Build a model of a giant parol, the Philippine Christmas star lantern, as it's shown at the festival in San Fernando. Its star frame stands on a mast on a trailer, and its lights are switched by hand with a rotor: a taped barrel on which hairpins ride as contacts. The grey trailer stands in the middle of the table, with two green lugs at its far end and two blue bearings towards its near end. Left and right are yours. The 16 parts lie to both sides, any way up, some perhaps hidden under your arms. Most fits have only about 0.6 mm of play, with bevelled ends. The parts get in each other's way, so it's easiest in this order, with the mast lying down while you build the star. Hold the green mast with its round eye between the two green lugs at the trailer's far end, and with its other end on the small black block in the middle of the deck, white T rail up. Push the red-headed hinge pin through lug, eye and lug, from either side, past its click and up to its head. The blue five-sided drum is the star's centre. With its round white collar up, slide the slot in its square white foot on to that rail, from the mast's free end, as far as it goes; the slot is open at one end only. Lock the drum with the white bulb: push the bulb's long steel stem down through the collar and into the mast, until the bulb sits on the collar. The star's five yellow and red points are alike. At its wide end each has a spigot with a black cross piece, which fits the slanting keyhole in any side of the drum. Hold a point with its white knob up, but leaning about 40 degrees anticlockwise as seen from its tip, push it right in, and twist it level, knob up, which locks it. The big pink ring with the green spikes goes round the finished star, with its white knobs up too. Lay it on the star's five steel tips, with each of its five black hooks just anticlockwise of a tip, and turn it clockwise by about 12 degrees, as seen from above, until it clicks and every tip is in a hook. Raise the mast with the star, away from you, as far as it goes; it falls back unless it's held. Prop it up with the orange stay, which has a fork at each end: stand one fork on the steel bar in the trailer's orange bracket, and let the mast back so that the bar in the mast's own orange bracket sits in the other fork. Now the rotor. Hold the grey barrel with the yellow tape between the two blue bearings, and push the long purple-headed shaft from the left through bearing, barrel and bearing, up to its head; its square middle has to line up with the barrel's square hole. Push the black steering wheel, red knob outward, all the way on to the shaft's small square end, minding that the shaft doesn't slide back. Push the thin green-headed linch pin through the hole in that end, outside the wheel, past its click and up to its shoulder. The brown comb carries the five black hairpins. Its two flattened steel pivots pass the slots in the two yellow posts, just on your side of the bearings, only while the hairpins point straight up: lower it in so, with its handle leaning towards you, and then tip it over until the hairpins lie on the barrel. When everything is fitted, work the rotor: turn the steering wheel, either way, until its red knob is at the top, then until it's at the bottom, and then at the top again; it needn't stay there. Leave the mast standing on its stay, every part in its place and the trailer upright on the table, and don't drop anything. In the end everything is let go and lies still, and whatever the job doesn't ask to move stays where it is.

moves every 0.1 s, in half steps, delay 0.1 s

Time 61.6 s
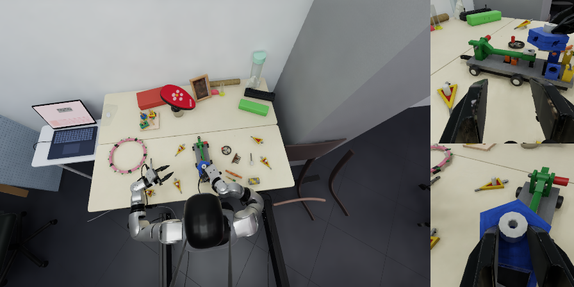C567 R484719307445541572581505559025e546715265 L443717303581514557558500419038e420703234

R499522492494520487490
R497524494493514489490
R497522494493514489490
R495520493493512491490
R495514493497506494490
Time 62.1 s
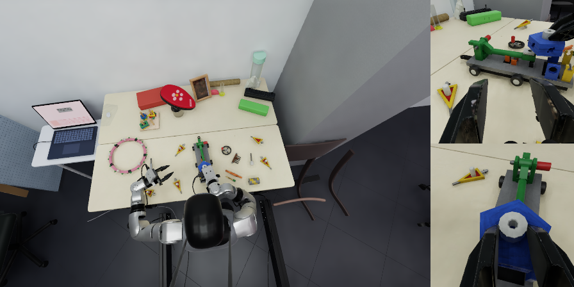C567 R485722307462549579590499544025e538718265 L443717303581514557558500419038e420703234

R495508493
R495502493
R495500493
R495500493
R497500496
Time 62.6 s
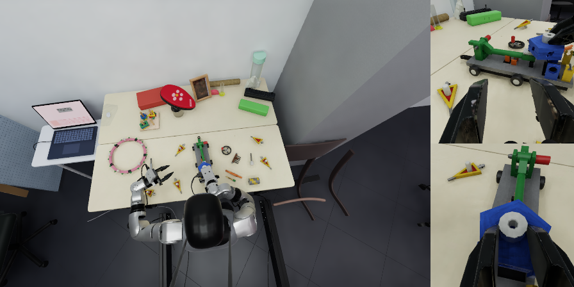C567 R485724307465550579591498542025e537719265 L443717303581514557558500419038e420703234

R497500496
R499500496
hold
hold
hold
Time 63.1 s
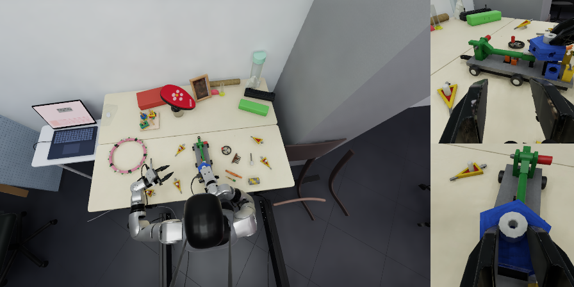C567 R484723306464550579590498543025e537719265 L443717303581514557558500419038e420703234

hold
R506502503498496502490
R509500505498490502490
R509498505498488504490
R503498504499492504490
hold
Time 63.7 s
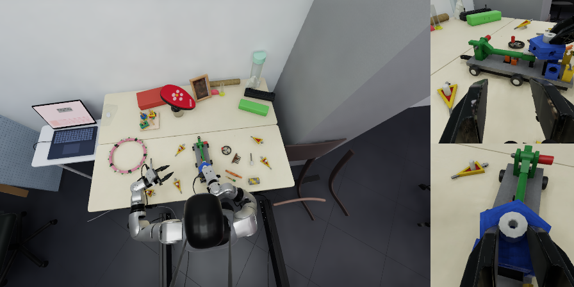C567 R485724307460551576588499547025e539718265 L443717303581514557558500419038e420703234

hold
R504498502
R504498502
hold
hold
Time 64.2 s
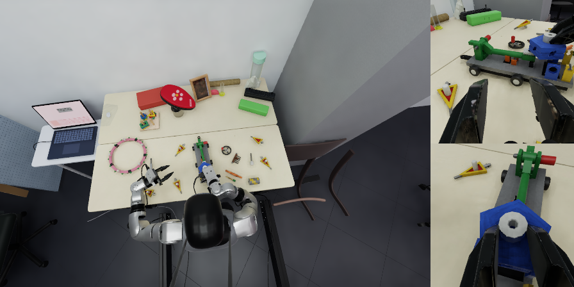C567 R485724306459550576588500548025e540718265 L443717303581514557558500419038e420703234

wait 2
R500500502
R501500504500500498490
R499500506
R499502508
R497502512
R496502514
R496502516
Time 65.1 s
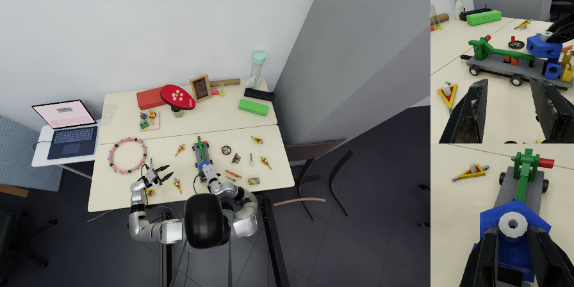C567 R485723308459550576588500548025e540717266 L443717303581514557558500419038e420703234

R496502516
R498502516
R496500516
R496500518
R496500516
